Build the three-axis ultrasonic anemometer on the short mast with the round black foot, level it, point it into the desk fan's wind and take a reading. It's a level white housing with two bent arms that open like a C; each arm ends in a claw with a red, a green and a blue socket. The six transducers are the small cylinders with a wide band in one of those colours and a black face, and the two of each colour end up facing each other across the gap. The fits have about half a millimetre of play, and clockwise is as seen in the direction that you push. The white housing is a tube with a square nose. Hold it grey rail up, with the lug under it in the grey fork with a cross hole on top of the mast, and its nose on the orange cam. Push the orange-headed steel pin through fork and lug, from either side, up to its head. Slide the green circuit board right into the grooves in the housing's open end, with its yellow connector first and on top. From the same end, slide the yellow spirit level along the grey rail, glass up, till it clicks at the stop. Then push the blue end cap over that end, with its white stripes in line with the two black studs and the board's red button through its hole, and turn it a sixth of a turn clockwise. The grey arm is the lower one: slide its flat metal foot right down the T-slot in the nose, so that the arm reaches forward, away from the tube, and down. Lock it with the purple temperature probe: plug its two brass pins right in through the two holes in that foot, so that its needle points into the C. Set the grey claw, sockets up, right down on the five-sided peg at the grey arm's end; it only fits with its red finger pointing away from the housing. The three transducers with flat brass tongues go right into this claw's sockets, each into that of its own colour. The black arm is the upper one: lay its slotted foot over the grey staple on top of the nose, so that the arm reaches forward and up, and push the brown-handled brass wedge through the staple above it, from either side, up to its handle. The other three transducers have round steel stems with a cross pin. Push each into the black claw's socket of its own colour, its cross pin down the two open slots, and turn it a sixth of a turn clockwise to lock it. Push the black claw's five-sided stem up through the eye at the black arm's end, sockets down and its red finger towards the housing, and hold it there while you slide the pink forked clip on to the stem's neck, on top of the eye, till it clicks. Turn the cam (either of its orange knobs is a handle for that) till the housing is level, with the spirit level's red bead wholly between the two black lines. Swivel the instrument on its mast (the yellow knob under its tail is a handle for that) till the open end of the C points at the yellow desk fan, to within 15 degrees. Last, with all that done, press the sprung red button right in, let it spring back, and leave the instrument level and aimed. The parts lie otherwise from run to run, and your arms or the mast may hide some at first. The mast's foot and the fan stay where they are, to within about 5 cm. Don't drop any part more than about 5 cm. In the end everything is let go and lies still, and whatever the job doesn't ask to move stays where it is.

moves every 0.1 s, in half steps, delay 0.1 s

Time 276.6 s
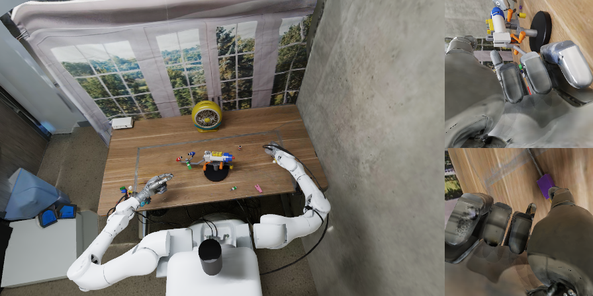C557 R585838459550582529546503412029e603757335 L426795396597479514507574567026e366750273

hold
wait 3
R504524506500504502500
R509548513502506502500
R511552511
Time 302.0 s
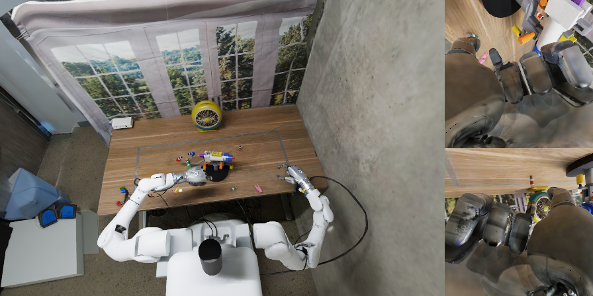C557 R582815412433565536484534407026e589786291 L476810395531590529576458549018e376771307

R535520514492534504500 L506500494
R537524512490538505500
R533520512488538505500
R527514512486538503500
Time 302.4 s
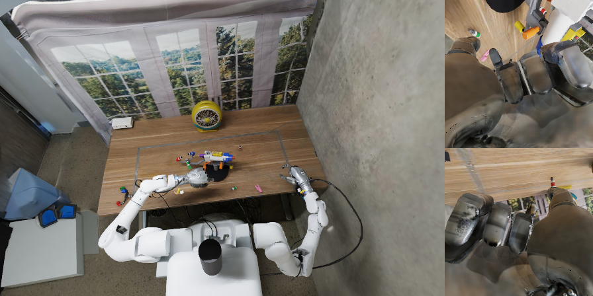C557 R589819415441567545463527411026e581789284 L478810394532590530577457547018e376772307

R523512511484536503500e454512459
R519510511482536503500e458510469
R511512511482534503500
R501512510482532505500
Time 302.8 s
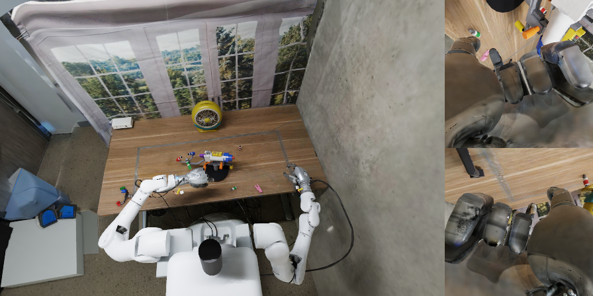C557 R596821418454572551440517422026e573792278 L478810394532590530577457547018e376772307

R501510512480532505500
R499504516480532503500
R495498518480530503500
R491498517480528503500
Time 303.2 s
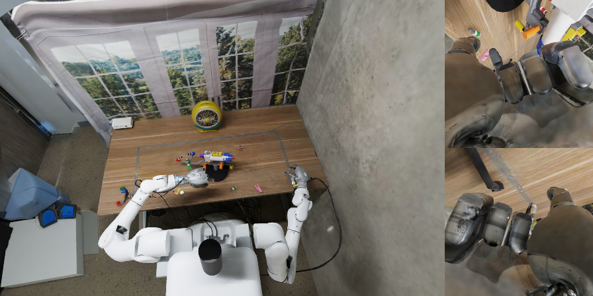C557 R600824419465580549422505437026e565795279 L478810394532590530577457547018e376772307

R491496519480528501500
R489496521478528501500
R489496521478528501500
R489492523478526499500
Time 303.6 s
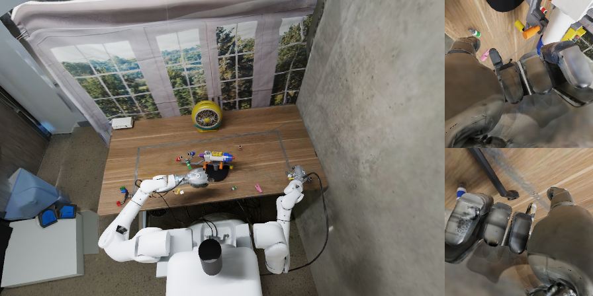C557 R602826420476588541410496456026e562798291 L478810394532590530577457547018e376772307

R489494523476526499500
R486496525476526497500
R488496525476526497500
R489496523476524497500
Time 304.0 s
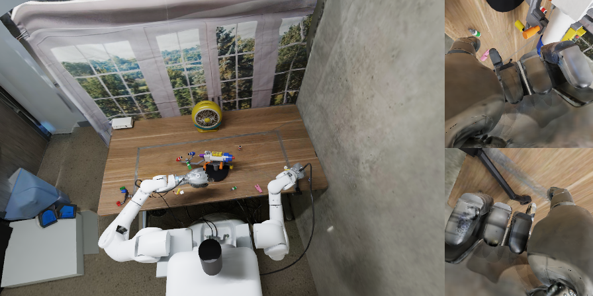C557 R603826421485595528403491478026e562798309 L478810394532590530577457547018e376772307

R493496522474524494500e435486608
R495496522474524492500e369484608
R487506519474526498500
R508520498486518505500
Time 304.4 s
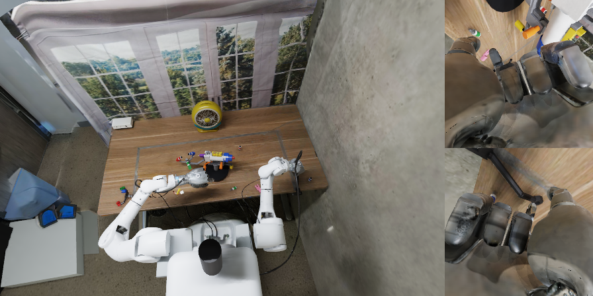C557 R604825423496599511400497497026e551795328 L478810394532590530577457547018e376772307

R535526480496506506500e470496506
R561528460e483508479
R551530455
R539528458
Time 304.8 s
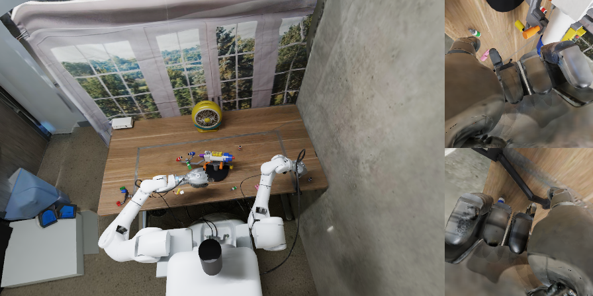C557 R610829421495600507400495501026e543794332 L478810394532590530577457547018e376772307

R534522464
R530516472e489506483
R524512475e483502491
R515512481
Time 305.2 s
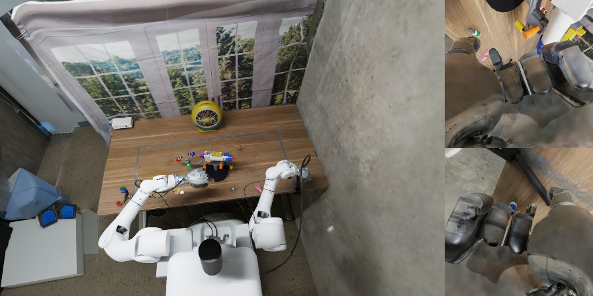C557 R617832415495600507400495502026e544795328 L478810394532590530577457547018e376772307

R513510485
R511508487
R507504484
R507502482
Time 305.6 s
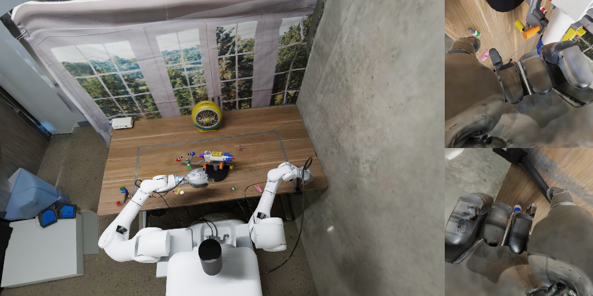C557 R618834413494600507400494502026e543796326 L478810394532590530577457547018e376772307

R505502480
R503504484
R500502492e488500497
R500502496e488498501
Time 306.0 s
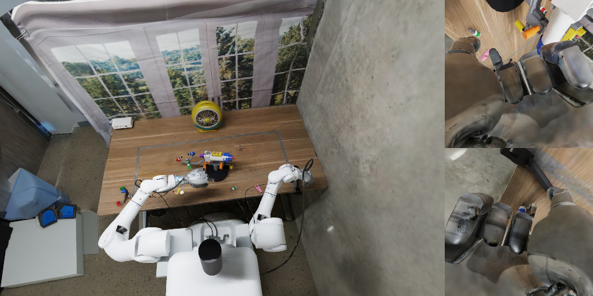C557 R619834410495600507400495502026e543796324 L478810394532590530577457547018e376772307

hold
hold
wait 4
R498526500
R496552500500500502500
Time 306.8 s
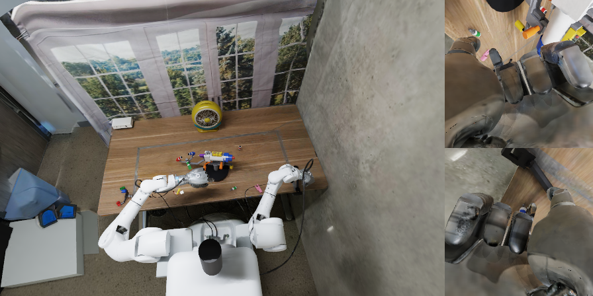C557 R619834410495600507400495502026e541796324 L478810394532590530577457547018e376772307

R490560495
R494550494
R498534496498502500495
R498526496498502502495e517504491
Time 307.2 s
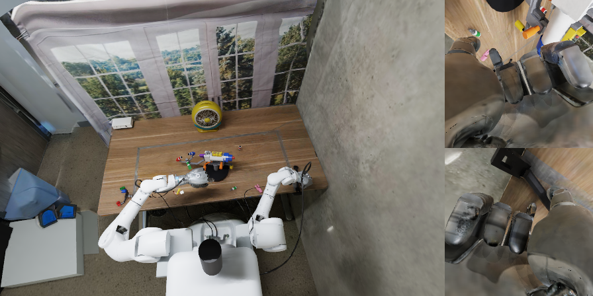C557 R619843410494600507400494502025e541797324 L478810394532590530577457547018e376772307

R496514498500500502477e519504491
R498502500498498498480
R494502502500498500492
R494502504500498500492
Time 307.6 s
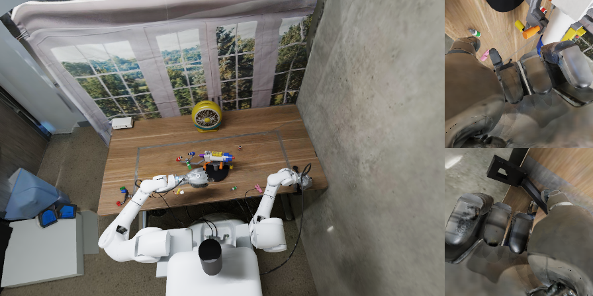C557 R619846409494600507400494503011e542797323 L478810394532590530577457547018e376772307

R496502502500498500492
R496492502
R496482502
R498458504
